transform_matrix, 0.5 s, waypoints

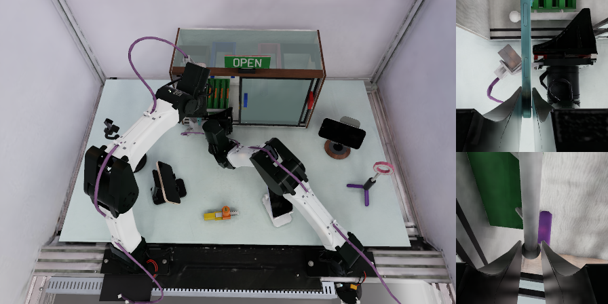R 542 29 55, 99 -3 -15, 15 1 99, 19. L 437 127 196, 69 -3 -72, -4 -100 0, 10. Camera -169 6 955, 51 2 -86, 2 -100 -2
right matrix: 0.025 0.147 0.989 0.542 1.000 0.012 -0.027 0.029 -0.016 0.989 -0.146 0.055; gripper: 0.019
left matrix: 0.720 -0.039 0.692 0.437 -0.028 -0.999 -0.027 0.127 0.693 0.000 -0.721 0.196; gripper: 0.010

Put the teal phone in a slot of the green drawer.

right matrix: 0.024 0.147 0.989 0.493 1.000 0.012 -0.026 0.028 -0.015 0.989 -0.146 0.053; gripper: 0.000
left matrix: 0.721 -0.038 0.692 0.437 -0.027 -0.999 -0.027 0.127 0.693 0.000 -0.721 0.196; gripper: 0.000
